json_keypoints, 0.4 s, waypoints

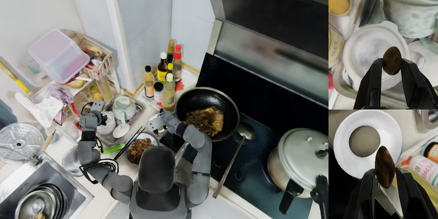R 388 29 104, 43 24 -87, 71 51 49, 21. L 362 321 121, 54 -13 -83, -20 -98 2, 21. Camera -115 -16 1017, 53 3 -85, 7 -100 1
{"right": {"points": [336.5, -0.2, 208.1, 373.8, 18.1, 93.7, 403.1, 39.0, 114.1]}, "left": {"points": [297.5, 336.3, 220.6, 358.1, 301.1, 121.1, 366.2, 341.0, 120.3]}}

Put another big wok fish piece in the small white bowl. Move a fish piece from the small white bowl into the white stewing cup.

{"right": {"points": [348.4, 13.6, 149.5, 386.3, 27.6, 34.9, 413.0, 47.4, 52.4]}, "left": {"points": [317.5, 348.8, 172.7, 372.3, 321.8, 67.7, 377.7, 359.0, 67.7]}}
